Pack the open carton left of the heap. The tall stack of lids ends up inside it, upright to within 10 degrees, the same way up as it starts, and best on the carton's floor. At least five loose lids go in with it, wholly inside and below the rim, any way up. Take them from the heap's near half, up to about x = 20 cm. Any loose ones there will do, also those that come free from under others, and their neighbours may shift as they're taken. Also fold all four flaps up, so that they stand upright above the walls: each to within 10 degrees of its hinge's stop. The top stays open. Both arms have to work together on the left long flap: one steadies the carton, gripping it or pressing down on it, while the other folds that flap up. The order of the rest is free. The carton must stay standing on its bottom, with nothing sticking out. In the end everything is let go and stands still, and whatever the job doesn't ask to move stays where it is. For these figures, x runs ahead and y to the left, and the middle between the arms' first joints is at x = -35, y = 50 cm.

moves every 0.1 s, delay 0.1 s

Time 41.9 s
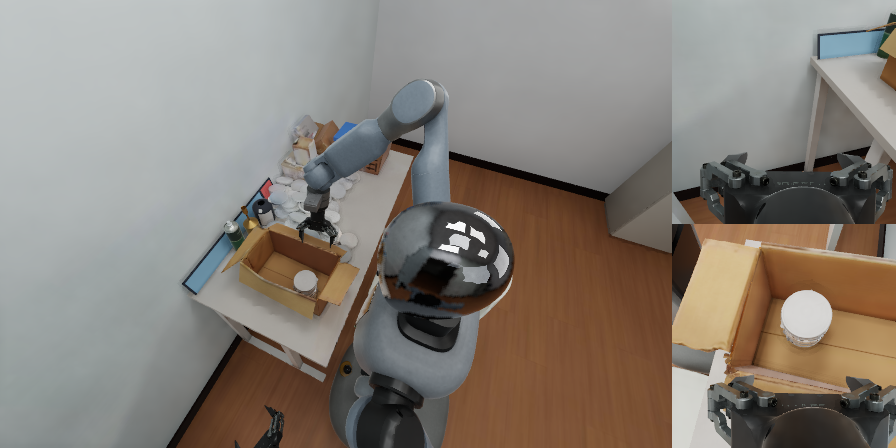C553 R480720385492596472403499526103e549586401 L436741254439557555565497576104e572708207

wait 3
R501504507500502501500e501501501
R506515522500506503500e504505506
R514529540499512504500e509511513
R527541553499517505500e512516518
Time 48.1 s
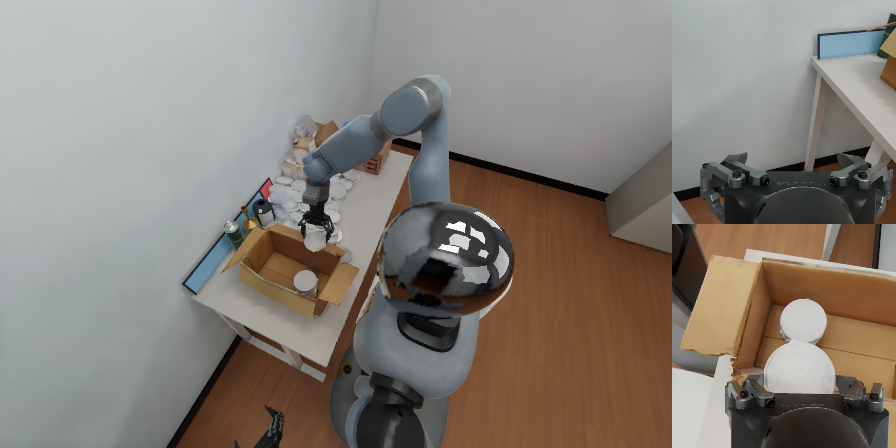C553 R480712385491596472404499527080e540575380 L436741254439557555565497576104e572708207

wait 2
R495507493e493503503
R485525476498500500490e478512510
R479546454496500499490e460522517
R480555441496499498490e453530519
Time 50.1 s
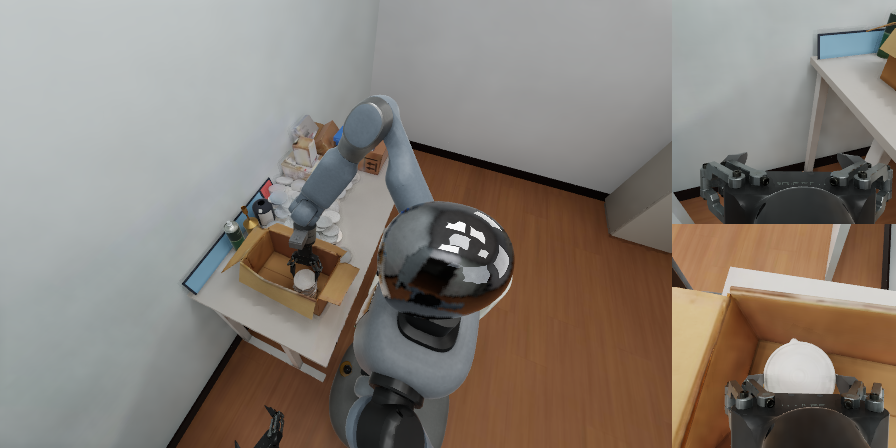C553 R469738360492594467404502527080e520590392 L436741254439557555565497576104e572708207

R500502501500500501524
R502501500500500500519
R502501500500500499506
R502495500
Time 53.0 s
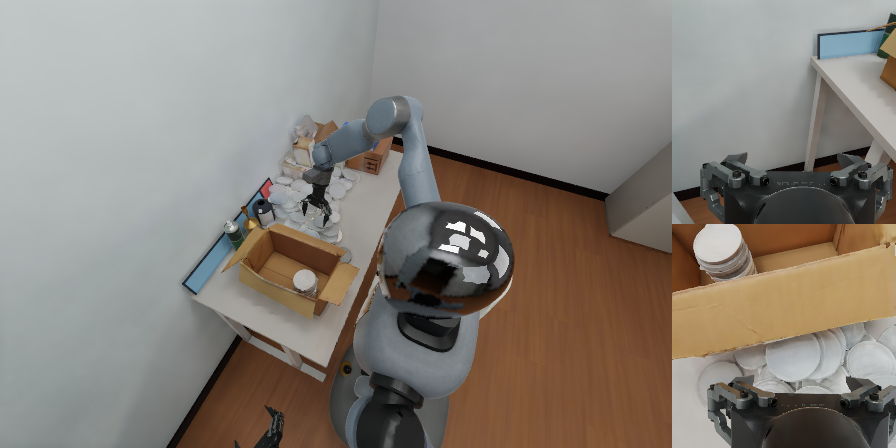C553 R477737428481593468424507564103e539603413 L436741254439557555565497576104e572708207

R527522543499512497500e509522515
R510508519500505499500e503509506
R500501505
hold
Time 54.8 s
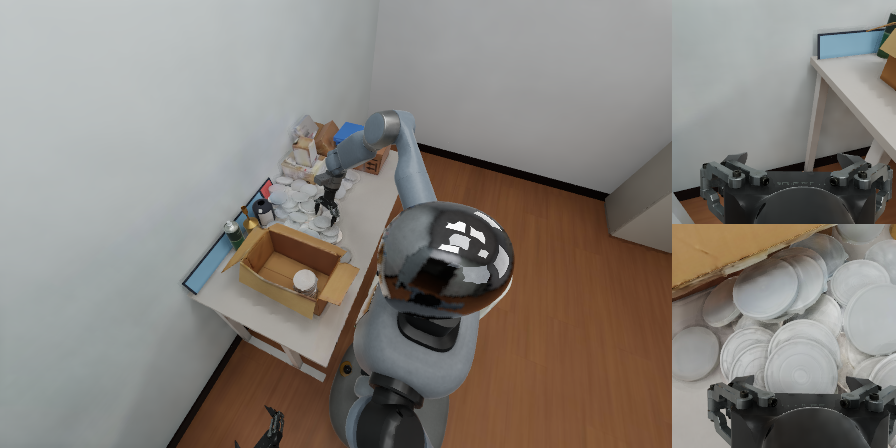C553 R483755439478593471435508575103e538617420 L436741254439557555565497576104e572708207

R498503498501500501460
R498502499501500501460
R500501499500500500469
R500500500500500500478
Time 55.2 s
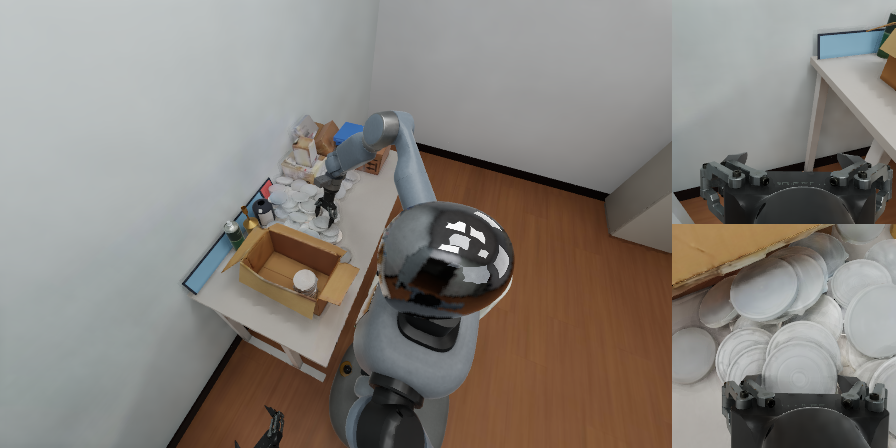C553 R483756439477593472435507575085e538617420 L436741254439557555565497576104e572708207

R500494499500500500478
R500488499500500500478
R500485500
R500485500
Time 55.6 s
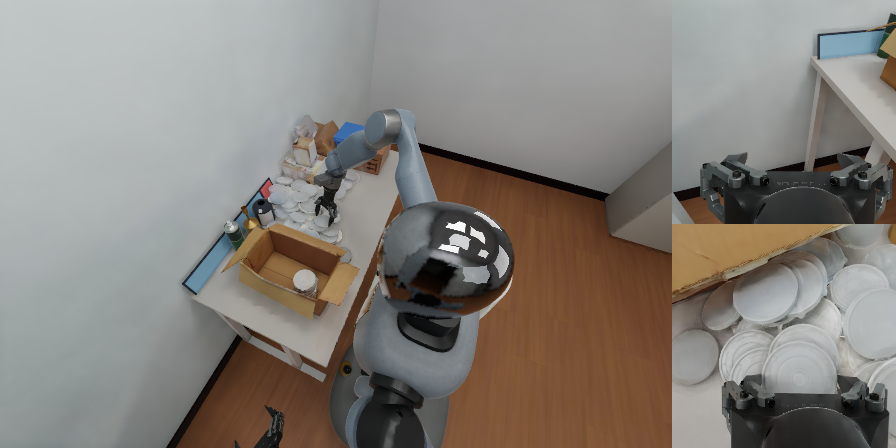C553 R483753439477593472435507575085e539615420 L436741254439557555565497576104e572708207

R500492500
R500497500
hold
hold
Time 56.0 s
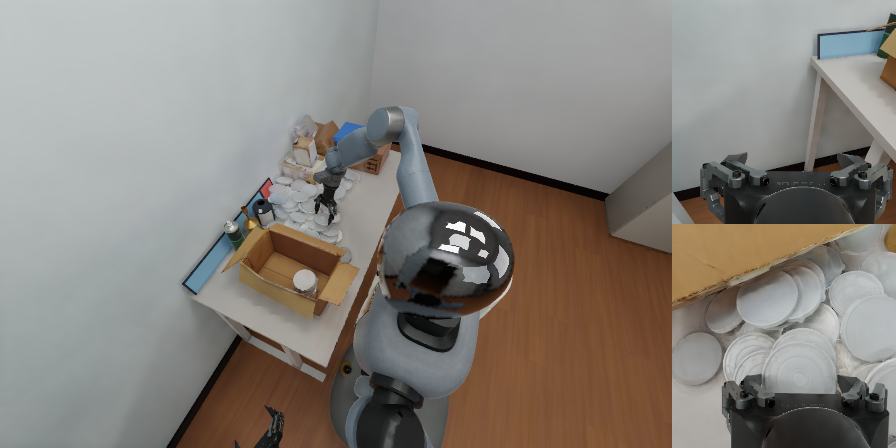C553 R482750439477593472435507575085e539612418 L436741254439557555565497576104e572708207

hold
R483485486500495501490e495492495
R444449449500483504490e484471479
R412409405502469506490e476447457
R441435431503478505490e486462468
R462438425505477503490e492461463
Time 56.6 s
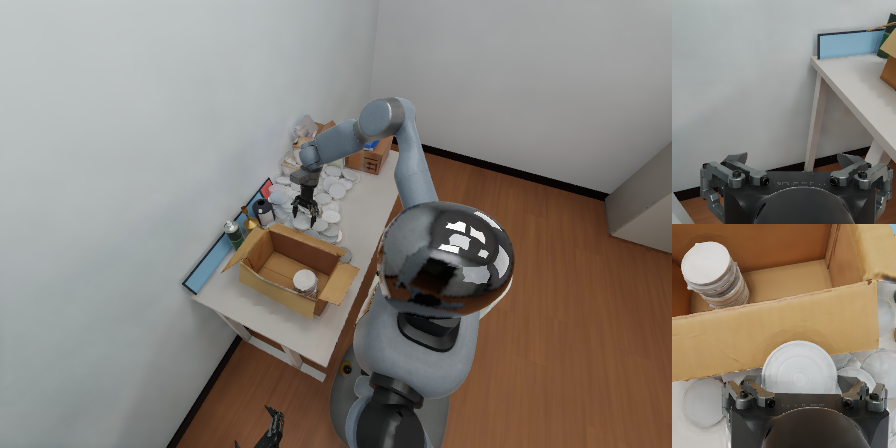C553 R460728416481593468417502556085e534600408 L436741254439557555565497576104e572708207

R481437413508473498490e492456452
R475438418508475501490e494460453
R498479468504490499490e500485481
R503499495
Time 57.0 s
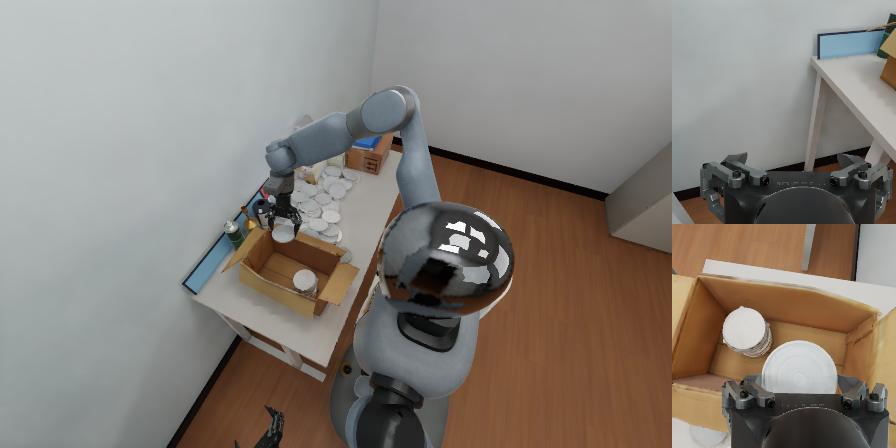C553 R452706388490596473404499528085e531586393 L436741254439557555565497576104e572708207

hold
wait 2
R497508499500501500490e496504502
R489527498501504500490e482512504
R480552495502506499490e465523505
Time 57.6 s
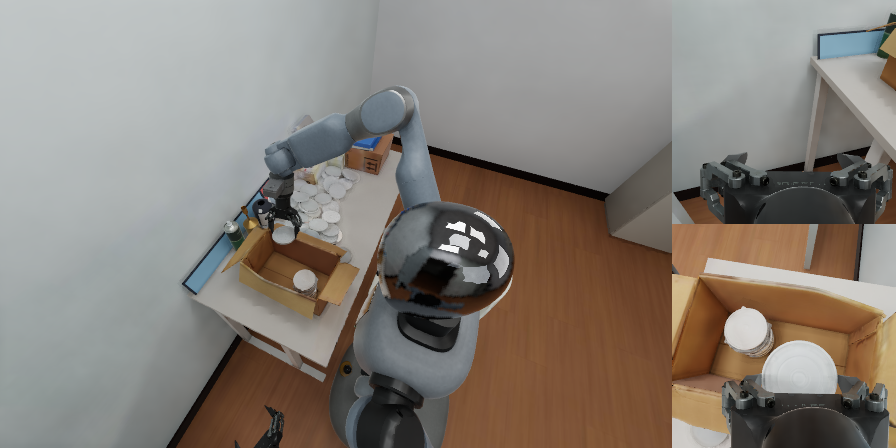C553 R451709388490596474404498529085e528587393 L436741254439557555565497576104e572708207

R478574491504507497490e452535505
R481587488505507497490e448545505
R488590484505507497490e451550504
R496584483505506497490e458550502
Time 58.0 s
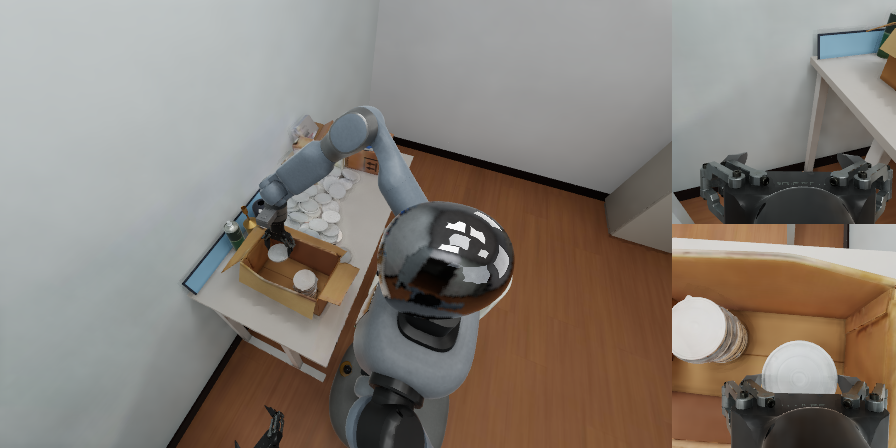C553 R442739385490598481408498539085e511601395 L436741254439557555565497576104e572708207

R501567484504504498490e469542500
R502542489e481527499
R500516494e492512500
R497502498
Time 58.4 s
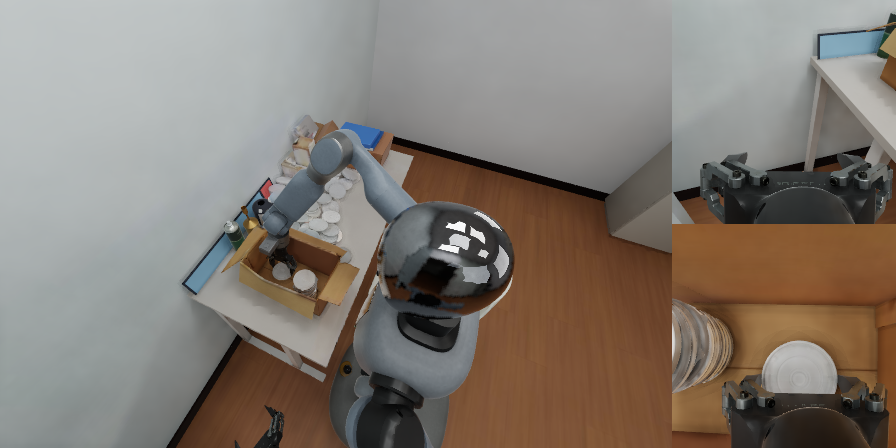C553 R443763380492599486410499544085e500615396 L436741254439557555565497576104e572708207

R497499499
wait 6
R500502500
R500504500
R500505499
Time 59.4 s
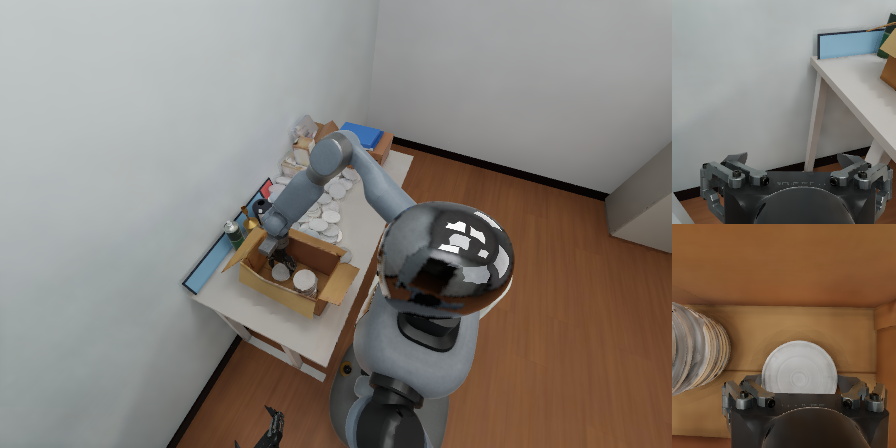C553 R442764380492599486410498544085e500616396 L436741254439557555565497576104e572708207

R499505499
R499505499e503509509
R500505499e504509510
R501505499
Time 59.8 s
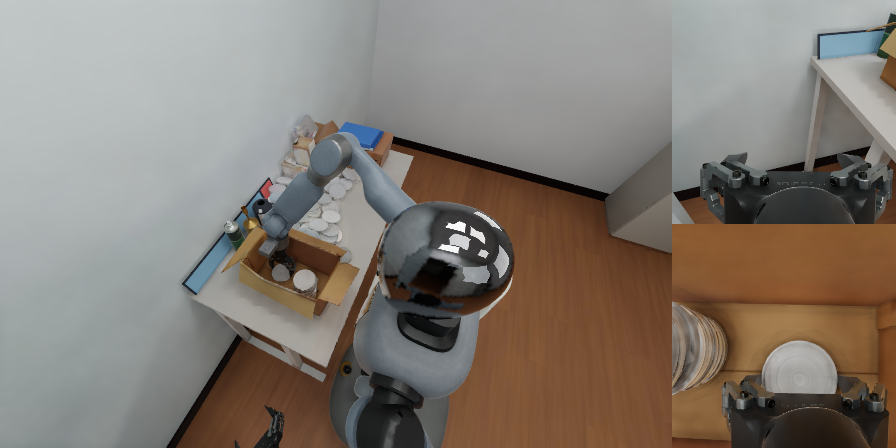C553 R442765380492599487410498543085e500618397 L436741254439557555565497576104e572708207

R500503499
R500501500500500500520
R500500499500500500520
R500500499500500500516
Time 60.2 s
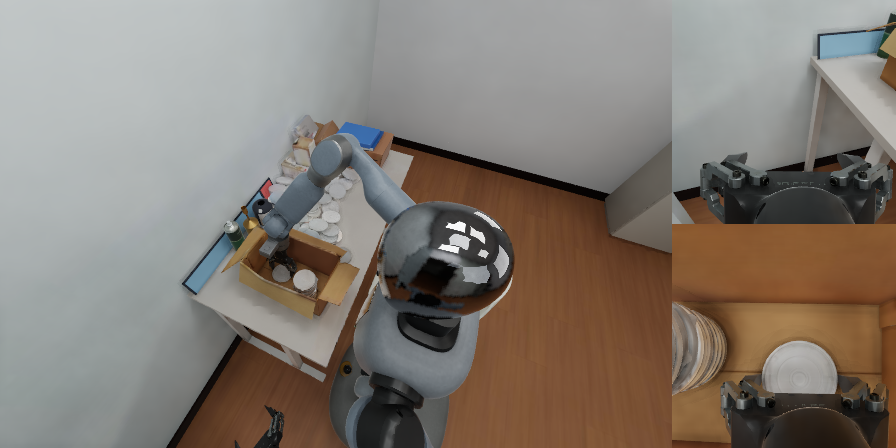C553 R442767380492599487410498544092e500620399 L436741254439557555565497576104e572708207

R500500499500500500506
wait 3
R500501499
R500503500
R500504500e502507506
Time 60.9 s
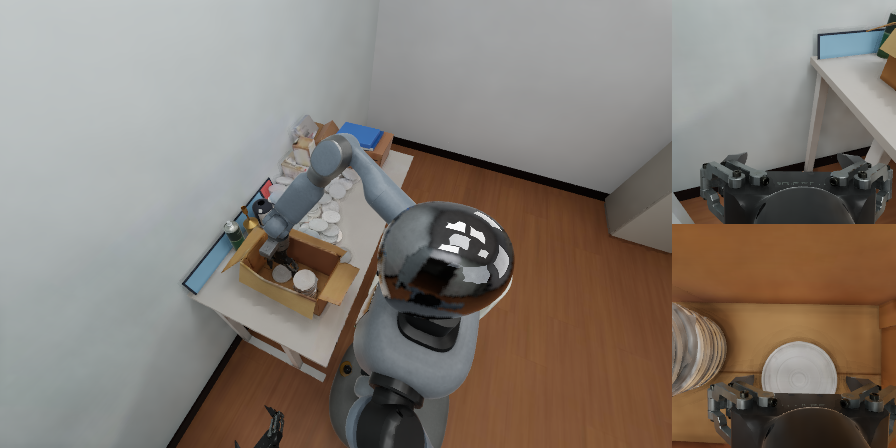C553 R442767380492599487410498544103e500620399 L436741254439557555565497576104e572708207

R500504500e503508507
R500504500
R500504501
R499502502
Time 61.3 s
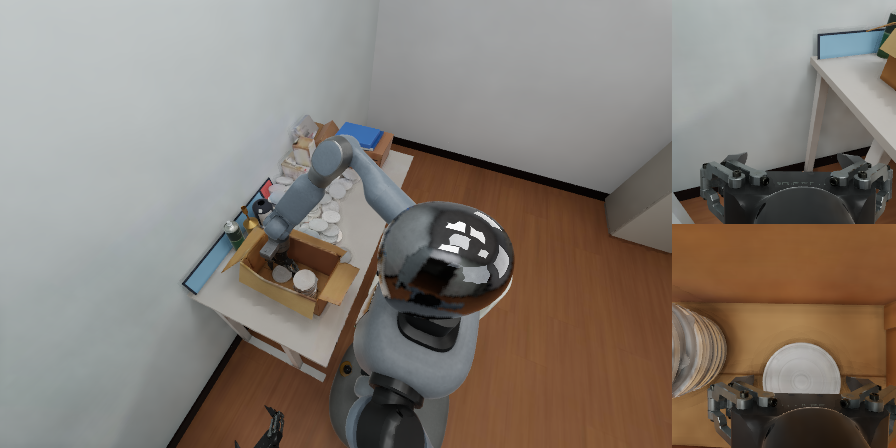C553 R442768379492599486410498544103e500622400 L436741254439557555565497576104e572708207

R500502502
R500502502
R500501502
R501501501
R501501501
R501501501
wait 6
R501502501
R501503501
R501503501
R501502501
R501502501
R501503501
R501502501
R501502501
R501503501
R501502501
R501502501
R501502501
R501502501
R501502501
R501502501
R501502501 L498501507502502500500e496504501
R501502501 L494504526507507501500e487514502
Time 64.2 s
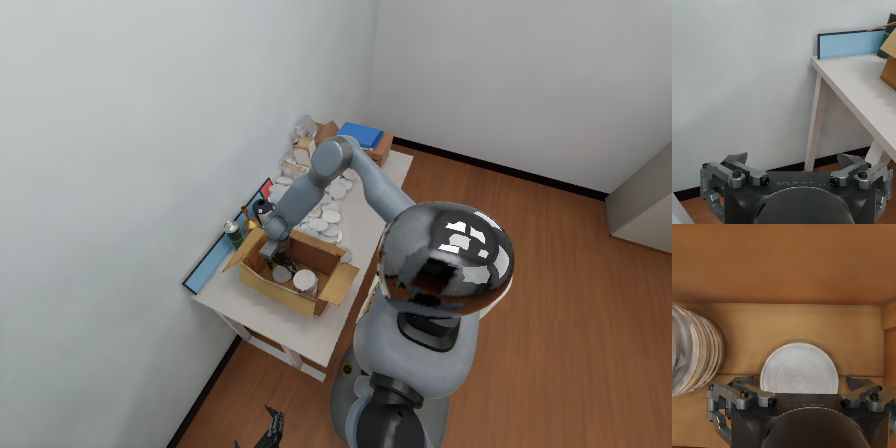C553 R442768379491599486410498544104e500623400 L436741255439557556566497575104e570709208

R501503501 L490508551512513503500e473526505
R501502501 L489510572516519504500e460534508
R501502501 L492508589518525505500e448539511
R501503501 L499507598517529506500e438539514
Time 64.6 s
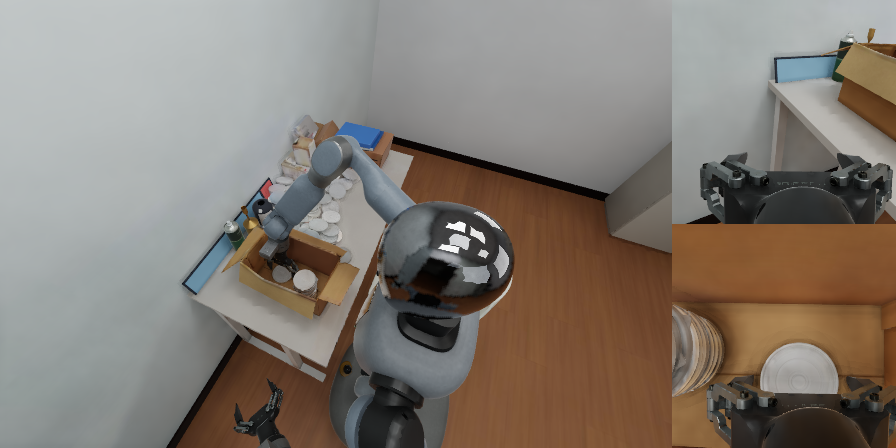C553 R442768379491599486410498544104e500623400 L433743279452541578582489556104e558719210

R501502501 L508505599514531506500e433534515
R501502501 L517505591511532507500e431527516
R501502501 L522507577507531508500e434520516
R501502501 L522511559504527507500e442512514
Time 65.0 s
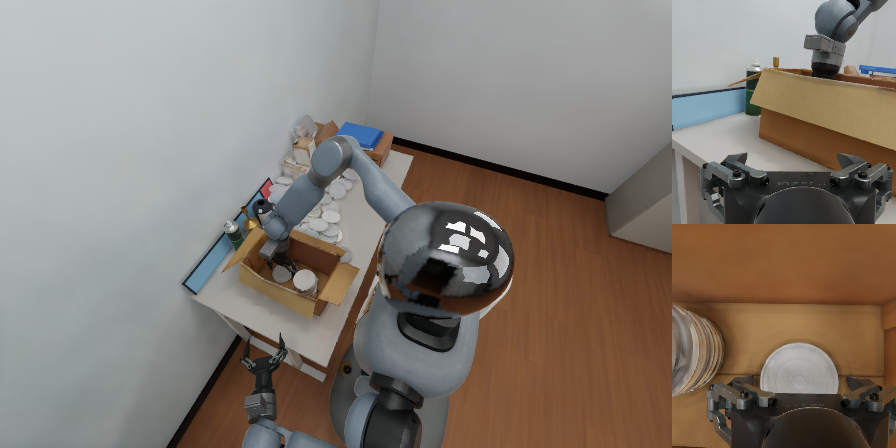C553 R442768379491599486410498544104e500623400 L438744318491521597599492511104e533732216

R501502501 L518510540502521505500e455507511
R501502501 L510509521500512503500e473503507
R501502501 L503504507499504501500e489501502
R501502501 L500502501
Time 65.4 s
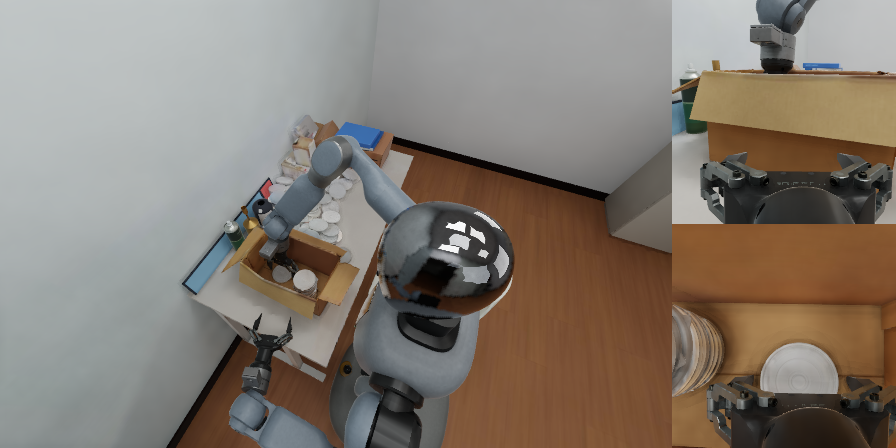C553 R442768379491599486410498544104e500623400 L444746333514518597599499486104e516735220

R501502501
R501502501
R501502501
R501502501
R501502501
R501502501
R501502501
R501502501
R501502501
R501502501
R501502501
R501502501
R501502501 L505500510500500500460
R501502501 L509500521500500500460
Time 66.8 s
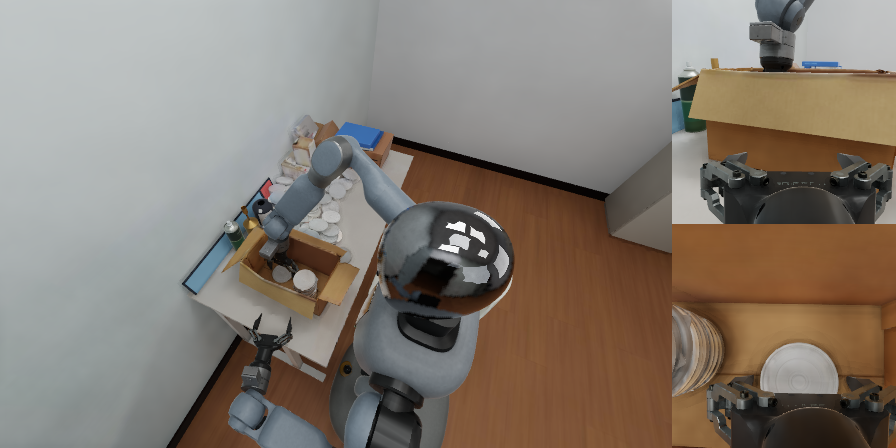C553 R442768379491599486410498544104e500623400 L444747333514519597599499486099e516735220

R501502501 L512497527501500500460e496500499
R501502501 L510495526501500501460e494499497
R501502501 L504489508500501501460
R501502501 L496480492501500500460
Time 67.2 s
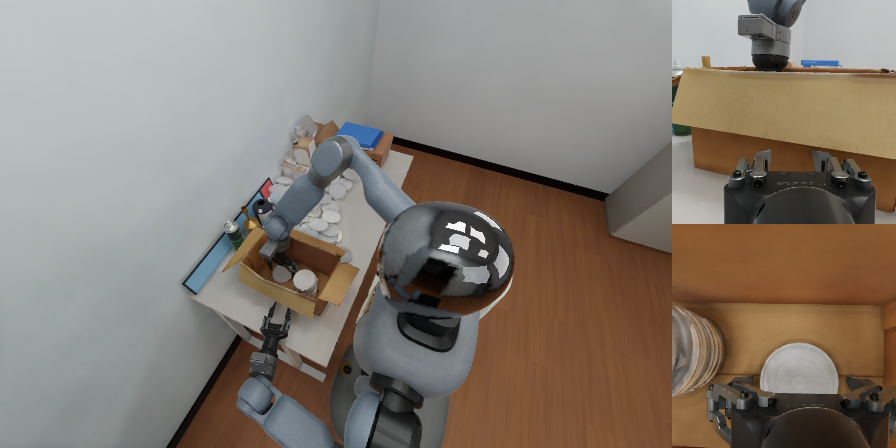C553 R442768379491599486410498544104e500623400 L448747342515519597599498485042e515735220

R501503501 L490476484501499501467
R501503501 L492474485501500501480e492494485
R501502501 L494472487501500501495e490494485
R501502501 L494472489
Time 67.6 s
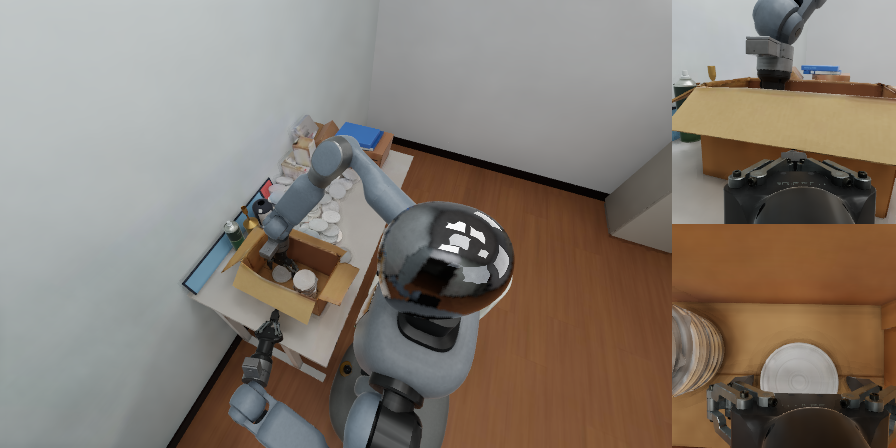C553 R442768380491599486410498544104e500623400 L445739336515519597599498486000e512734216

R501503501 L496471493
R501503501 L498470495
R501502501 L500469499
R501502501 L501469501e488496494
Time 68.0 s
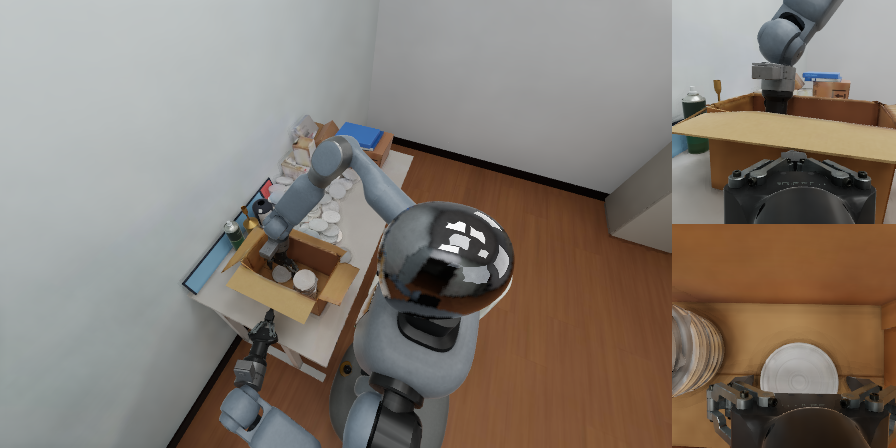C553 R442768380491599486410498544104e500623400 L444728333514519597599498486000e509732213

R501502501 L503470505e487496495
R501502501 L504472509
R501503501 L507474514
R501502501 L508475516
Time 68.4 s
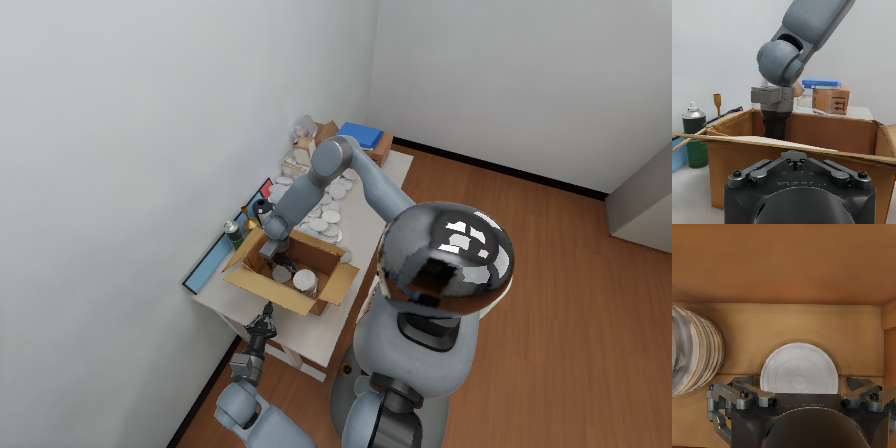C553 R442768380491599486410498544104e500623400 L445718336514519597599498486000e505731213

R501502501 L511480520
R501502501 L511483522
R501502501 L510489520e492500505
R501502501 L509492517e492499502
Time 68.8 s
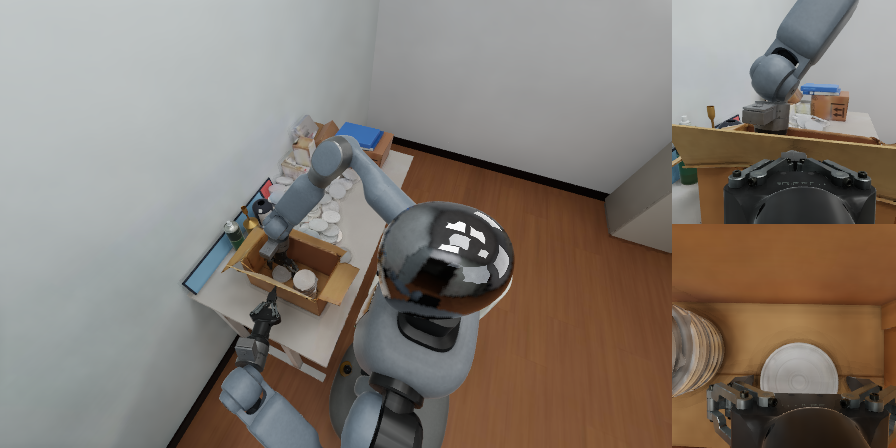C553 R442768380491599486410498544104e500623400 L448711343514519597599498486000e502733217

R501502501 L503490506
R501503501 L498484497
R501502501 L494481492
R501502501 L494482492
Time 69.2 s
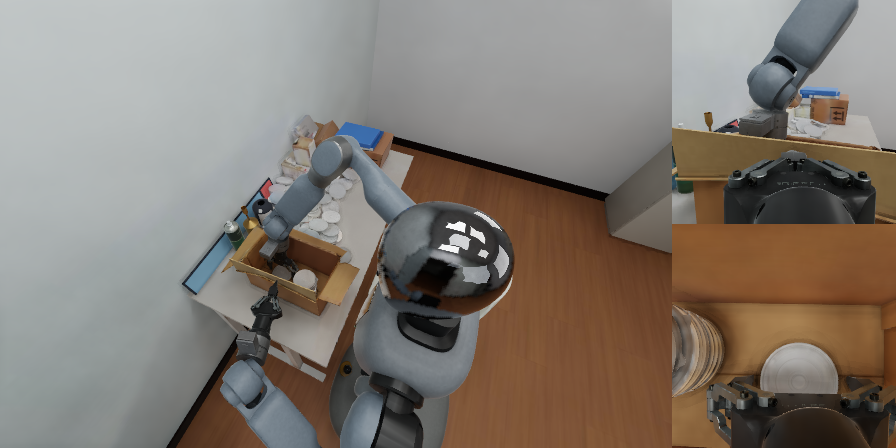C553 R442768380491599486410498544104e500623400 L449707345514519597599498486000e499732217

R501502501 L497488496e490494492
R501502501 L499495499e494496493
R501502501
R501502501 L501498501
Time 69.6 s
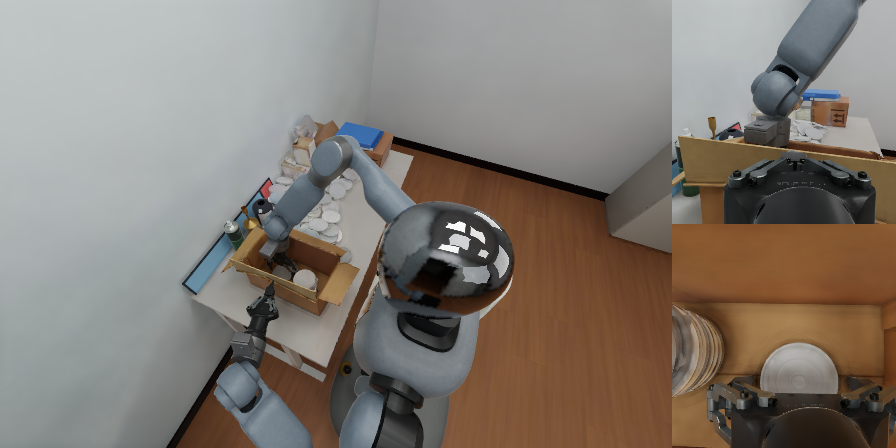C553 R442768380491599486410498544104e500623400 L447704343514519597599499486000e496730215

R501502501
R501502501
R501502501
R501502501
R501502501
R501502501
R501502501
R501502501
R501502501
R502496502499501500500e504499504
R502479504495502500500e520494516
R502453506491504502500e542487531
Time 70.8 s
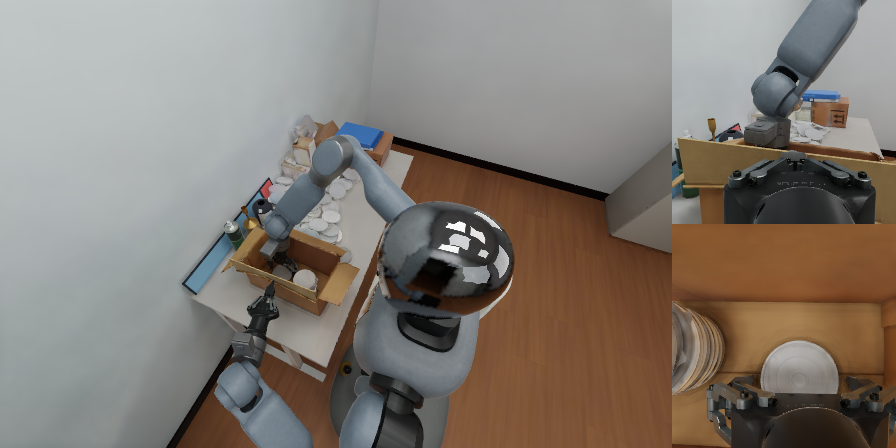C553 R443768380492599485410500544104e504622403 L448703344514519597599499486000e496730215

R494428506487506506500e561483538
R496416504485505508500e573487539
R499412505486504510500e577494534
R502417504487502511500e573500526
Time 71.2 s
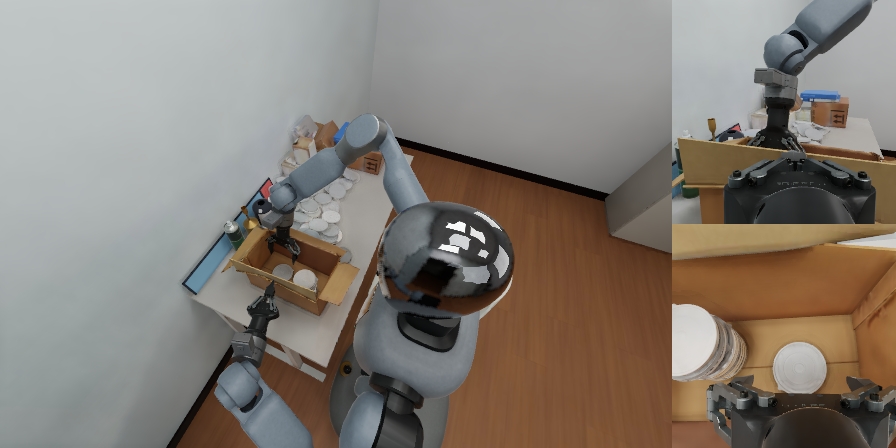C553 R445741384485594468414503551104e527618417 L448703344514519597599499486000e496730215

R504431502490501510500e559504518
R502455501494500507500e537504509
R499478498498499504500e514501503
R498492497
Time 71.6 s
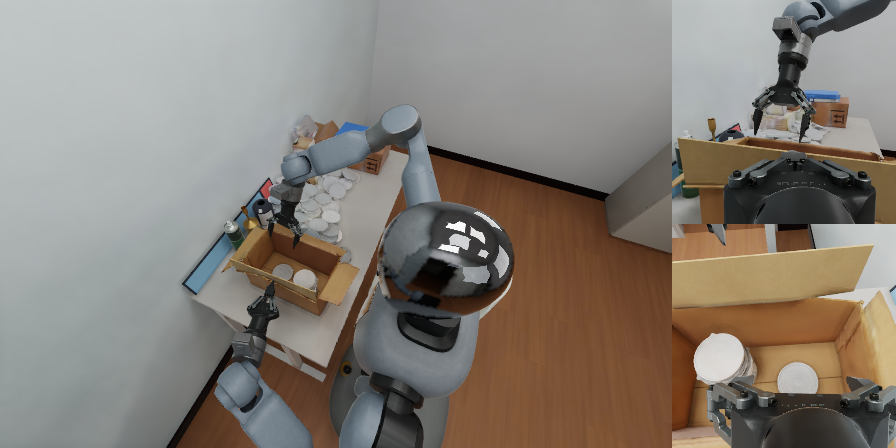C553 R447719386475587458415500552104e548620424 L448703344514519597599499486000e496730215

R497494497
R497494498
R497494498
R497494498
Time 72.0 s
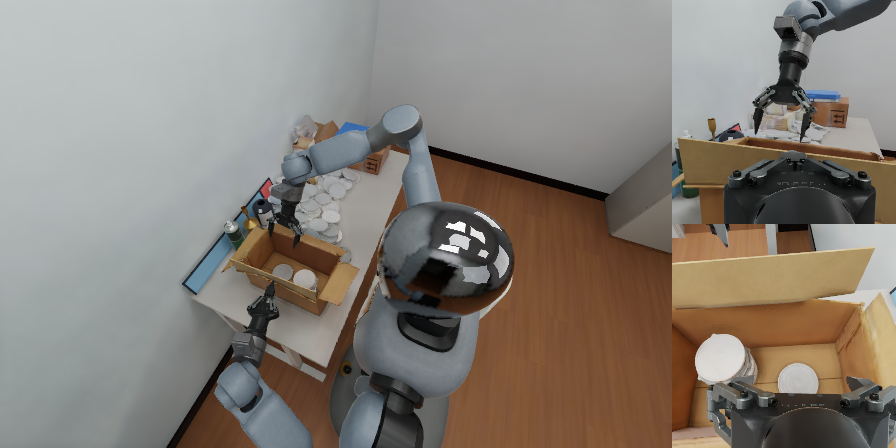C553 R447719386474587458414500552104e548620424 L448703344514519597599499486000e496730215

R497496498
R498498499
hold
hold
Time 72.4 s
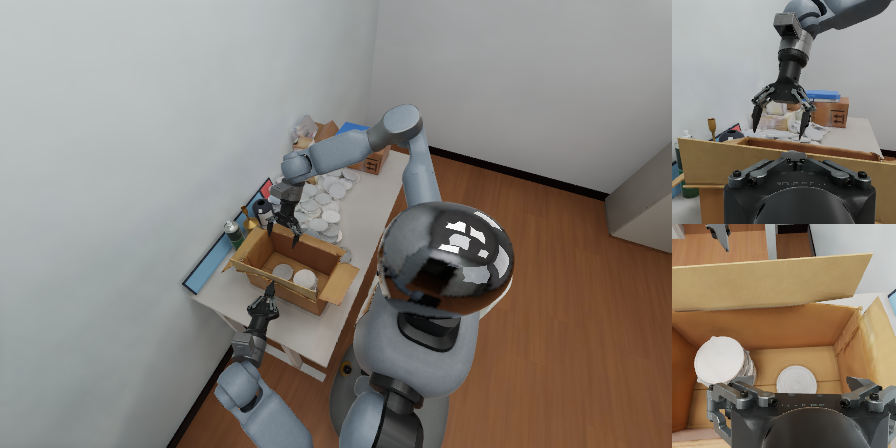C553 R447718386474587458414499551104e550620424 L448703344514519597599499486000e496730215

hold
R502499505498501500500e505502501
R509501519495503502500e518506505
R520505539492507505500e537514508
R533510552489510507500e553522509
R544515555486511509500e562531507
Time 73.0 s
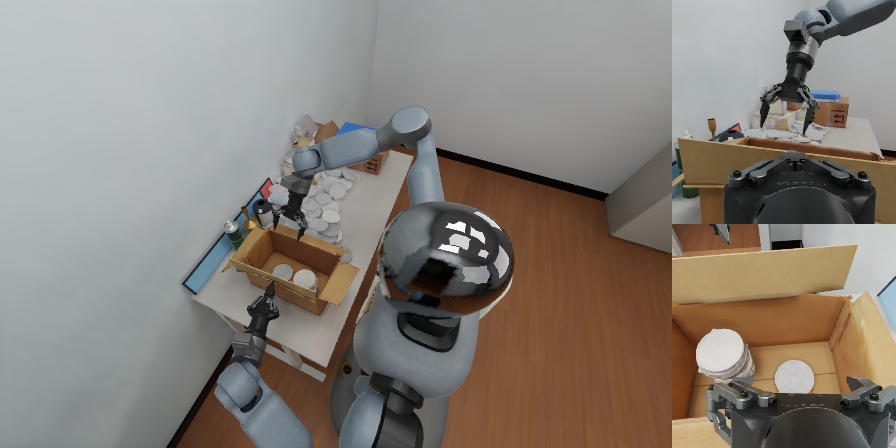C553 R452718395466581452417499556104e559624426 L448703344514519597599499486000e496730215

R553522550484511511500e567540502
R559530539483511512500e567548496
R561536523482510513500e563554490
R558540506483509514500e555556484
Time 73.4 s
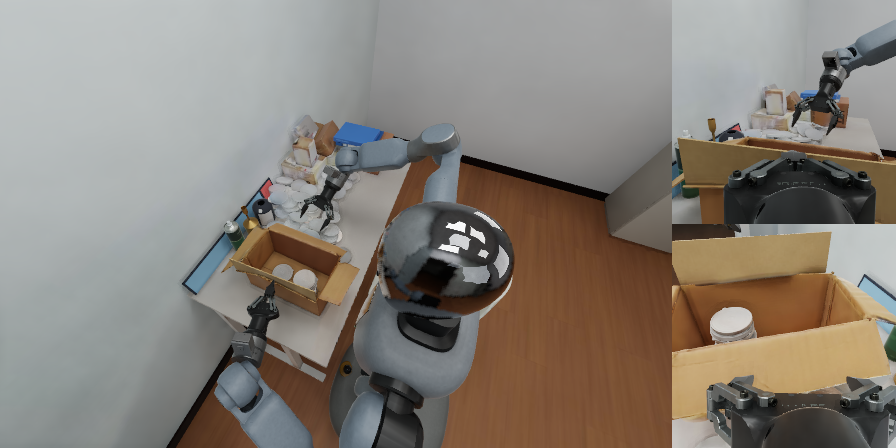C553 R474727412446560441426499567104e586641425 L448703344514519597599499486000e496730215

R550540493485508513500e546554480
R542536484487506510500e535549479
R526527480490503509500e522540483
R514515487494502506500e511523490
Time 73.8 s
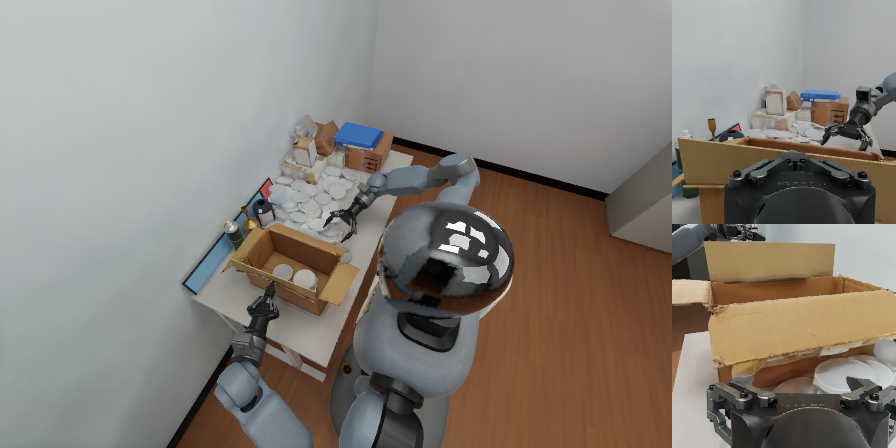C553 R493741409431536437432501574104e603661418 L448703344514519597599499486000e496730215

R505506495498501502500e504509496
hold
hold
R501502499
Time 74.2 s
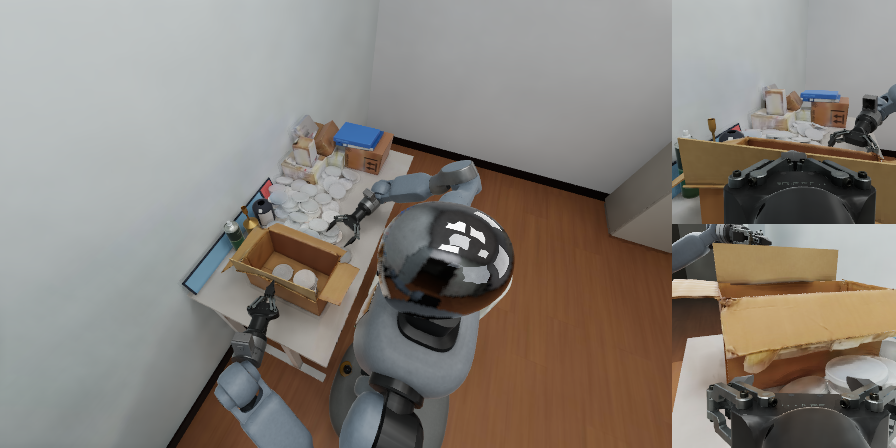C553 R495744407429531436433500574104e606666416 L448703344514519597599499486000e496730215

R501502499
R501502499
hold
hold
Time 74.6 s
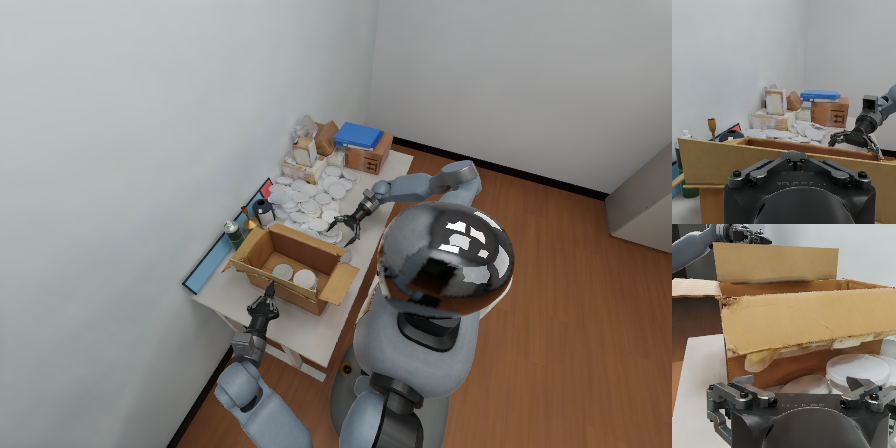C553 R495744407429531436433501574104e606666416 L448703344514519597599499486000e496730215

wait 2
R497500494500500500460 L495503500
R495501489500500500460 L490505500499501500500
R494500486500499500460e507512493 L487508501
R495500488500500500460e508515491 L488507501e485492493
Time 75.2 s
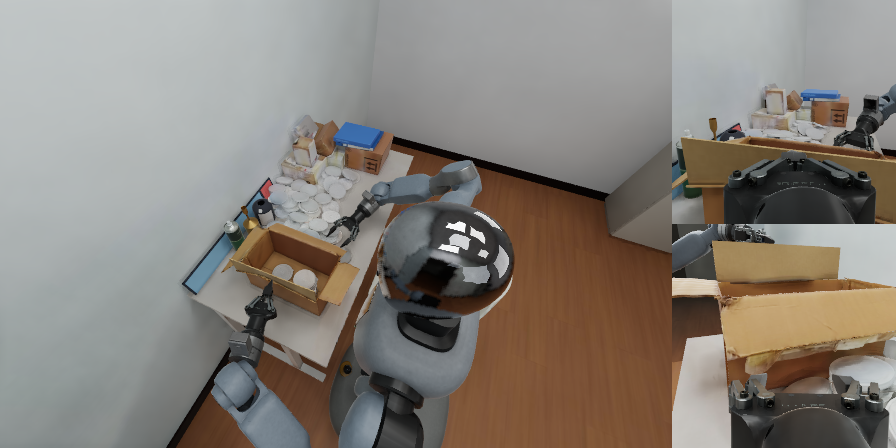C553 R494745404430532436433501574069e606666416 L445704344515519597599499485000e494730215

R492497488499500502460 L489508500498501499500e485491490
R493498487500500501460 L488509500
R493499486500500500465 L487508500499501500500
R495499487500499500478e504508495 L489508500
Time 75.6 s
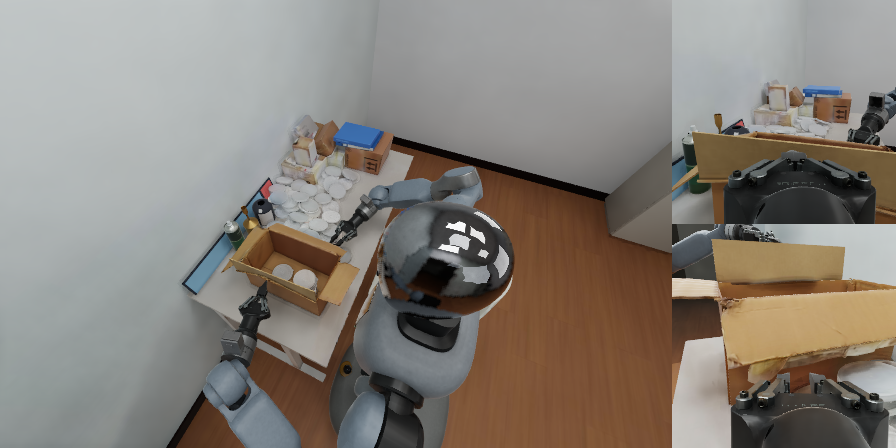C553 R492745399429531437433501575015e608670413 L441706344516520597599499484000e489727214

R496497490500499500493e505508495 L488509500498501500500e486492494
R495492492 L488509501e484490493
R495490493 L485509500498500500500
R498494494 L489508500
